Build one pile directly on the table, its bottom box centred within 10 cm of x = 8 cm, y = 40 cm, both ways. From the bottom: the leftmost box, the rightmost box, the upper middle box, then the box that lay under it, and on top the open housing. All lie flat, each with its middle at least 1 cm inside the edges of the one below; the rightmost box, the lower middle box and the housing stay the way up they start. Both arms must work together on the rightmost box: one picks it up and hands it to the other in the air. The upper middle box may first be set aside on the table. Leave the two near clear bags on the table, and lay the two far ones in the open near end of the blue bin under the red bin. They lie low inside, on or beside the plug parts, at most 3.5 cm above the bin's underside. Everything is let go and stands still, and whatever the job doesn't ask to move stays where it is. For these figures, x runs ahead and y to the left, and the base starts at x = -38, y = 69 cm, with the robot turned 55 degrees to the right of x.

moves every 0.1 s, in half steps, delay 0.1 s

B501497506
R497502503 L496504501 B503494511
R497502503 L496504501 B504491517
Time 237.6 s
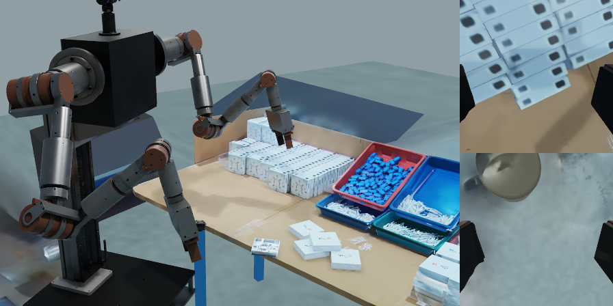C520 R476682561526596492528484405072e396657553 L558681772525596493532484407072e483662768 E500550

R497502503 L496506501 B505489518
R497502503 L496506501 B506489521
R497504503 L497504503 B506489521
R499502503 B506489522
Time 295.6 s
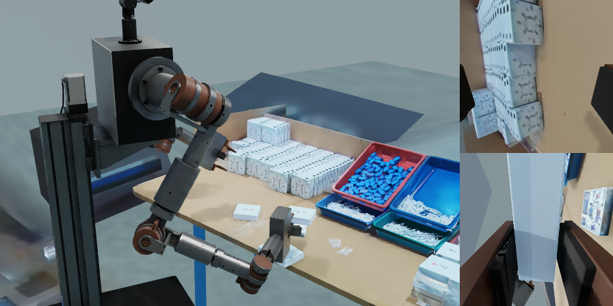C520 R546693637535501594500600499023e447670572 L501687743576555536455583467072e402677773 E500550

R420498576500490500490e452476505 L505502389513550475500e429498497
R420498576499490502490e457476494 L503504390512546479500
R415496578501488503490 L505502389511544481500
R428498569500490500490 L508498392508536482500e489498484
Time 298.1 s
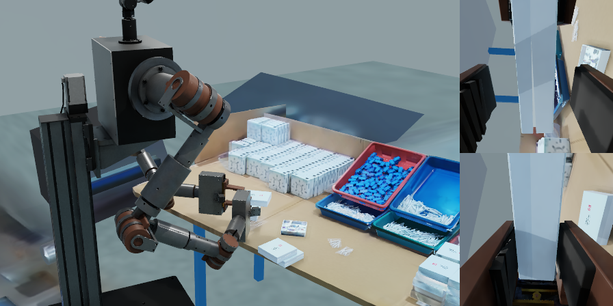C520 R516693666522502598500600498023e434662569 L513693676597500476499600495044e404676758 E500550

L521500498
L512498499
L505498498498500499460
L503498499498500499460e492498492
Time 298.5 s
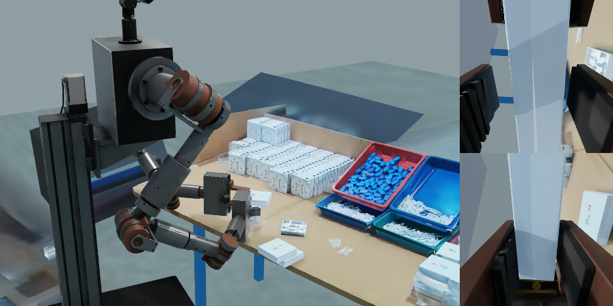C520 R516693666522502598500600498023e434662569 L517693675597499476500600495032e405675755 E500550

L500498500500500500479e490498493
L501500503499498502479
L500500500499500502479
hold
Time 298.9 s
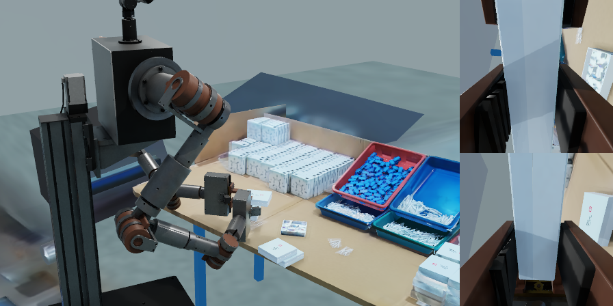C520 R516693666522501597499600499023e434662569 L517693674597499476500600495022e405675754 E500550

hold
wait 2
R500498500500500500522
R500498500500500500522
R500500500499500502512
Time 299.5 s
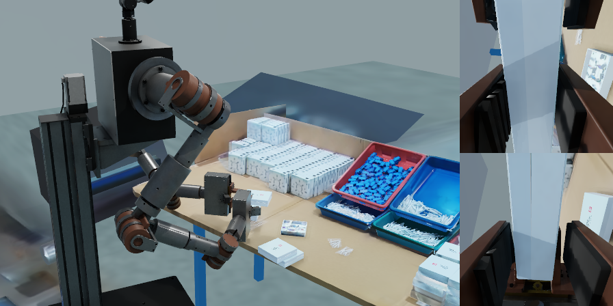C520 R516693666522501597500600499038e434662569 L517693674597499476500600494022e405675755 E500550

hold
hold
hold
R498498490500500500507 L498500510
R494498478500500500507 L497500523
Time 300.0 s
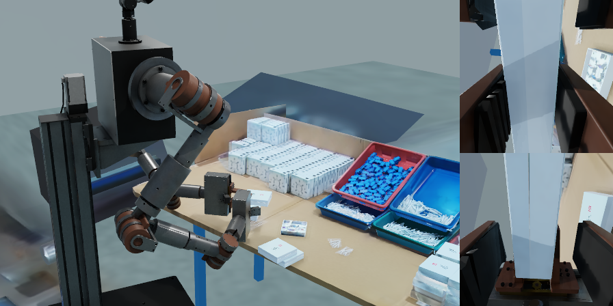C520 R516693666522502598500600498046e433662568 L517692675597499476500600494022e403675755 E500550

R493502451499506502516 L488506547504500511490
R493502431497512503514e469470451 L477512566507500518490e417504529
R498506411491526505510e444450458 L465520585509498528490
R500510397489536506507 L456528594512498538490
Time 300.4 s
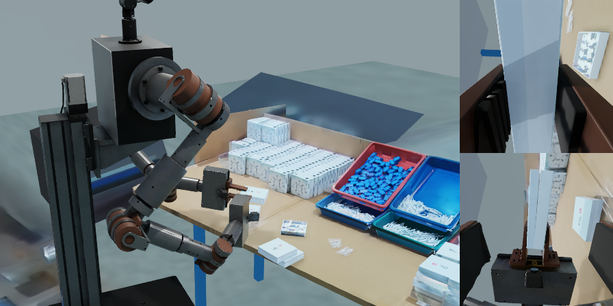C520 R515693654529504596498600497067e428657563 L514694686596510475490599499022e392676759 E500550

R504514392488542508500 L455526592509496539490
R512516394485548509500e424426519 L459534589511494540490e441488509
R517530402487546510500e445442521 L467534569507498534490e499510567
R517544411489540510500 L476536544506502527490e516514568
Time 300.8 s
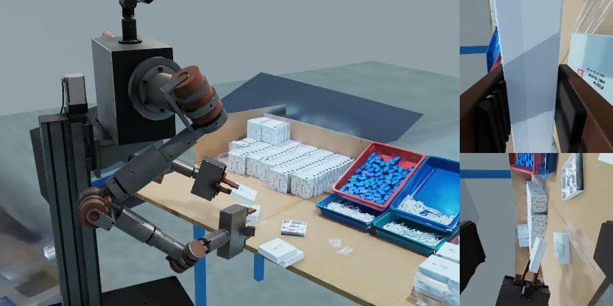C520 R518696632558514580491599489071e413644564 L506701705591538481463593507022e372672755 E500550

R524548432492532508500 L494528519502502510490
R525550450493526506500 L507524503
R519538467497516503500e507506488 L507518503
R513520482499510502500e509506465 L504510502
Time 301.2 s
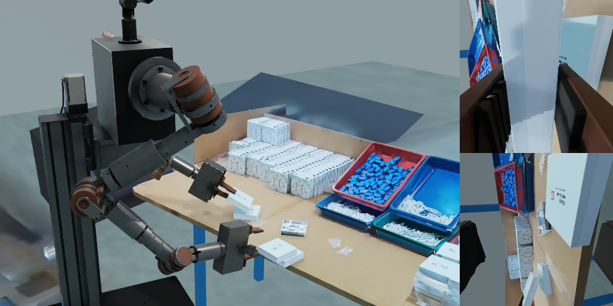C520 R523706618574521564484598486071e409641572 L504707708587545480456589510022e374674763 E500550

R505508493 L503504499500498500514e511502509
L503500499500500500511e510502511
hold
hold
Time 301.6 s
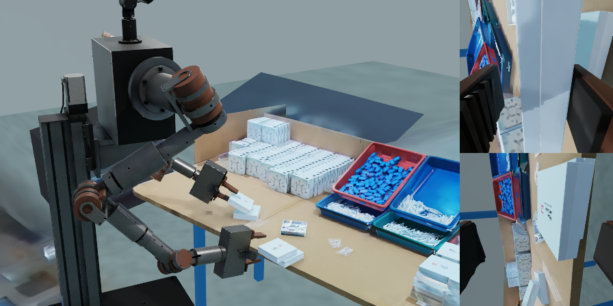C520 R524708616576522561482597486071e410642568 L505708708587545480456589509034e375675764 E500550

hold
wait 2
L499502502500500500504
L500504500
Re503498469 L500510500500500500515
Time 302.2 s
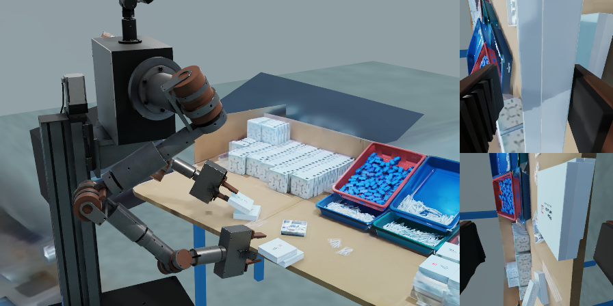C520 R524708616576522561482597486071e410642568 L505708708587545480456589509036e375675764 E500550

Re505498459 L500516500500498500513
L495518502500498500518e506502511
L492518503499500502515e506502522
L483512503502504501510
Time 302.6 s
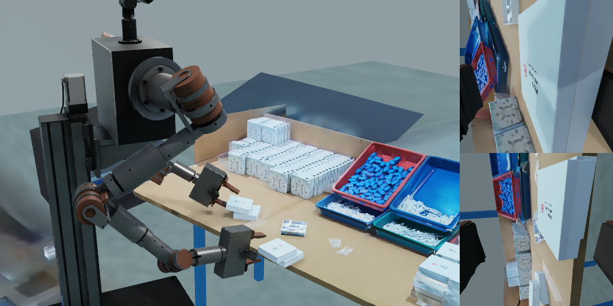C520 R524708617576522561483598486071e411642564 L504712708587545480456589509064e375675765 E500550

Re506498466 L473502506500504500506
Re506498468 L476488505500510500500
L481476503500516500500
L500476500500516500500
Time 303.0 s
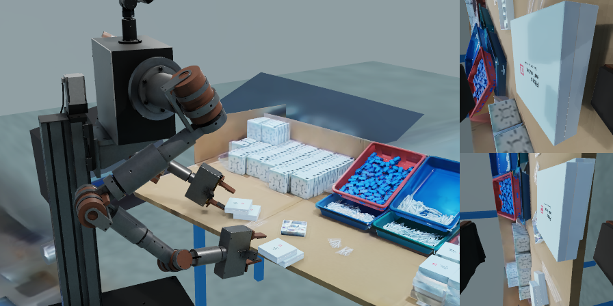C520 R524708616576522561483597486071e411642561 L500711709586545475456589511072e374674771 E500550

L515480496500514500500
L524486495500508500500
L531494494e523504488
L529496493e513502475
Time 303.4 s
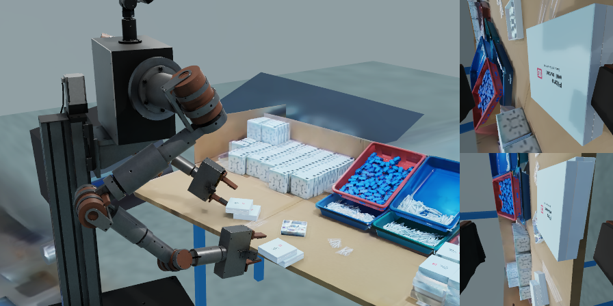C520 R524708617576522561482597487071e411642561 L503708708583545468457589515072e381675780 E500550

L524498495
L519496497
L512496499
L505498498e497500488
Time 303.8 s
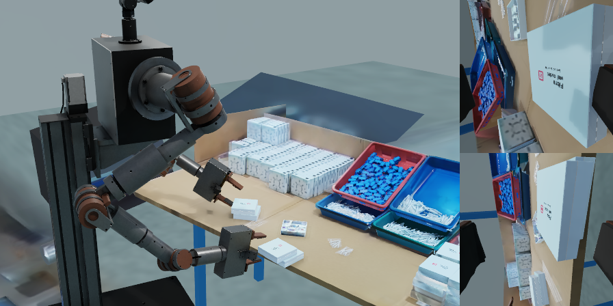C520 R524708617576522561482597486071e411642560 L507707707583545468457589515072e384676777 E500550

Le494498489
hold
hold
hold
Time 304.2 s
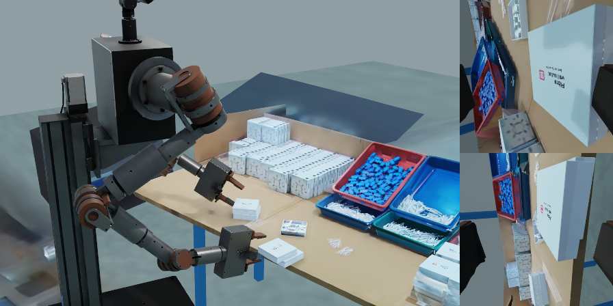C520 R524708617576522561482597487071e412642561 L508707707583545468458589515072e383676775 E500550

R502506501502500495500 L493498501
R504512502507500490500 L486496502
R511522505513500486486 L470492509500498496500
R516532509515500480486 L456488515498496490500
R522536514514500484485 L438480527494492480500
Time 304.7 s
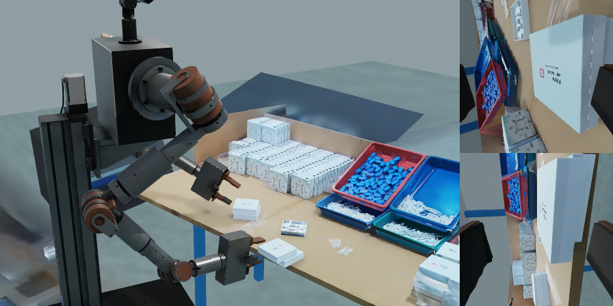C520 R525712617577511563491599493060e416648564 L504706708585542468460591515072e376674771 E500550

R533524523513500486488 L426472539493488471500
R532512523507500490493e540536539 L427478547491484470500
R524508519e520518535 L414490547489482471500e414386318
R518502513 L429480552490478469500e445424406
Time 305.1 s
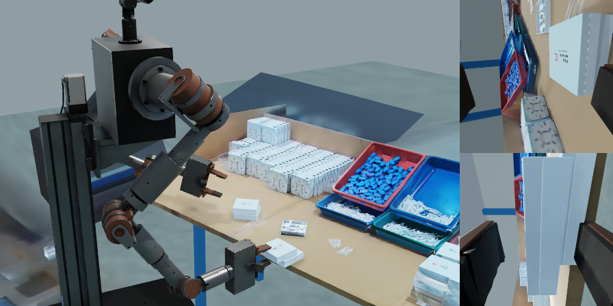C520 R531717621578500563501600500046e426657570 L493699713592524470478597508072e352661743 E500550

R510498507 L450476548494480473500e466452454
R504498502500500500460 L473494527493488490500
R502498501500500500460 L493502506
R500498500500500500476
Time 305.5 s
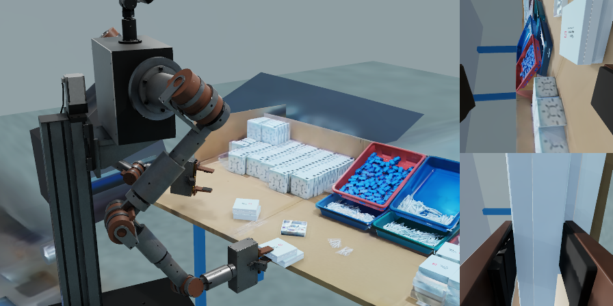C520 R532717623578500563501600500024e427658572 L484697720597510478490599502072e345652733 E500550

R500500500500500500477
R500500500500500500477
R500498500500500500478
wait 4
R500492500
R500486500
R501470503
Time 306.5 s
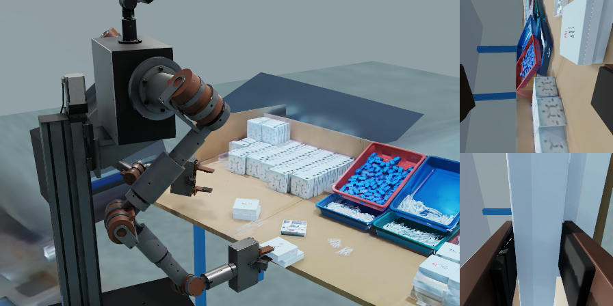C520 R533716623578500563501600500023e426658572 L484697720597510479490599502072e345652733 E500550

R503456503
R506452516499496502490
R512448532499494502490
R508454556497488503490
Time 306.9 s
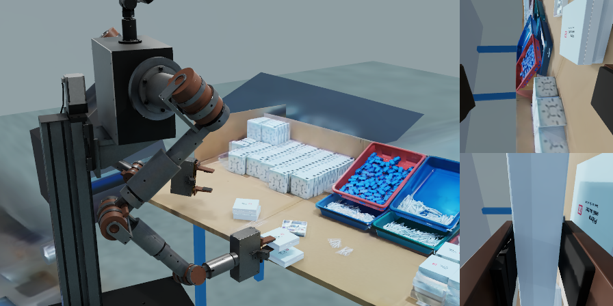C520 R534707625577501564500600499023e423655570 L484697720597510479490599502072e345652733 E500550

R503460576496480505490
R487470588493474506490
R473480595490470507490
R463486597491468505490e544518436
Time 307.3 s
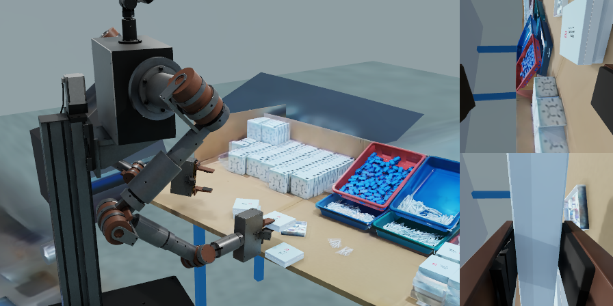C520 R533700642565508575495600494023e424655564 L484697720597510479490599502072e345652733 E500550

R459494598491468505490e555524441
R453496600490468507490
R456496599489470504490
R455496601492470503490
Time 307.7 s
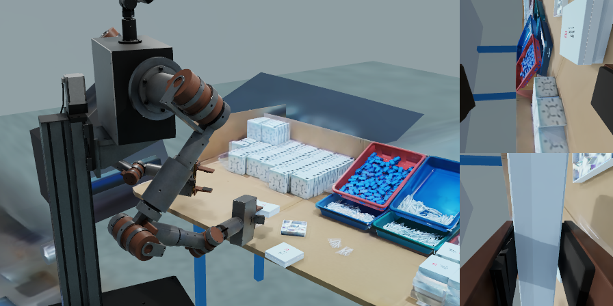C520 R524700663546517587492599485023e437660552 L484697720597510479490599502072e345652733 E500550

R458498599492470503490
R467496595493474501490
R472502588493478501490
R480508574496482500490
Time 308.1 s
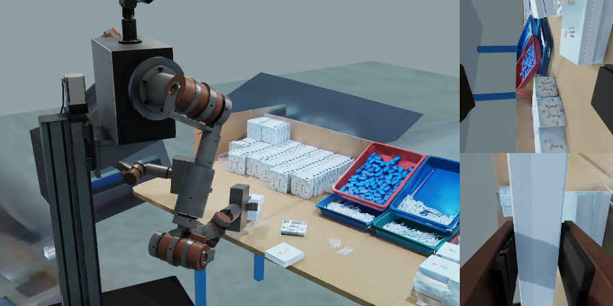C520 R515700684527524593492597477023e461668547 L484697720597510478490599502072e345652733 E500550

R490514557499488497490e541516540
R499520532e479510543
R504520515
R506516507
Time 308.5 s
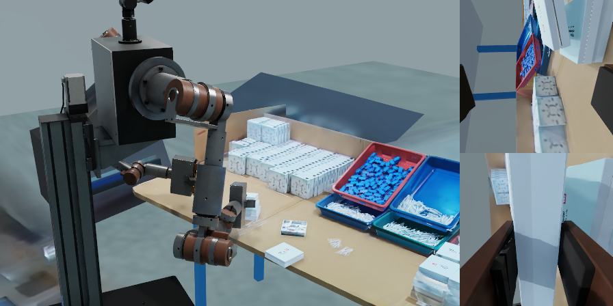C520 R513704694520525595495597475023e473671553 L484697720597510479490599502072e345652732 E500550

R502510505
R501504503500500500514
R500500500500500500510
hold
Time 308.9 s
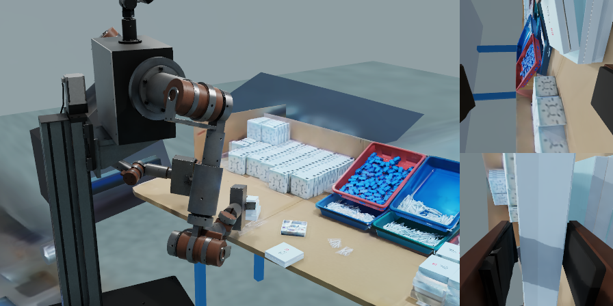C520 R513706695520526595495597475032e469672556 L484697720597510479490599502072e345652732 E500550

hold
hold
hold
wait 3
R500502500500500500516
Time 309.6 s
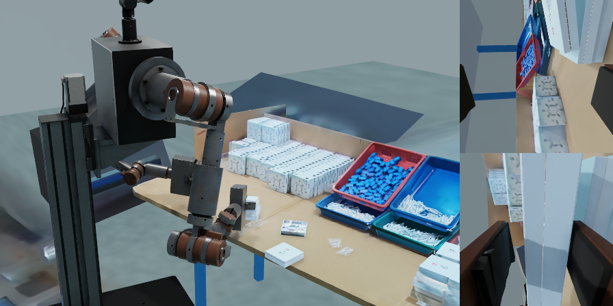C520 R513707695520526595495597475033e469672556 L484697720597510479490599502072e345652732 E500550

R500504500500500500516
R499504497500500500519
R500504496500500500515
R498502486500504500511
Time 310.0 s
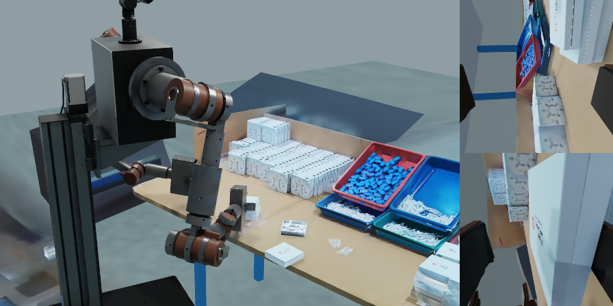C520 R513707695520525595495597475062e467671557 L484697720597510479490599502072e345652732 E500550

R496498479500508500507
R496488479499516502500
R497478483500522500500
R499480497500522500500
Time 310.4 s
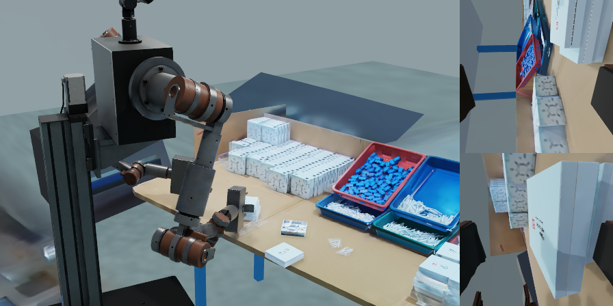C520 R513706691528526592493597475071e457669557 L484697720597510479490599502072e345652732 E500550

R500484509499522502500
R502488521501512503500
R503494528
R506498527
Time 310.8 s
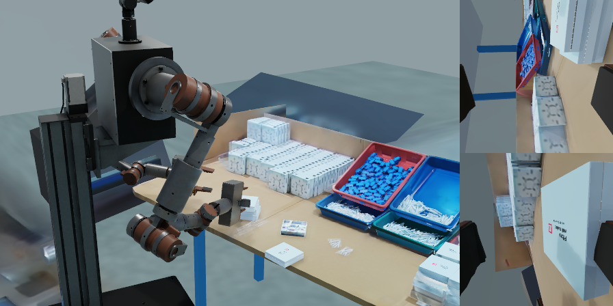C520 R513702694539526588489597477071e443666566 L484697720597510479490599502072e345652732 E500550

R507498523e503502523
R504498515
R502498510
R500500504
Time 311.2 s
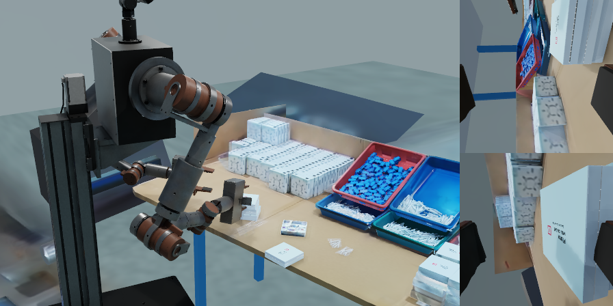C520 R514702698539526588489597477071e444667569 L484697720597510479490599502072e345652732 E500550

hold
hold
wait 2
R499496488
R495494476
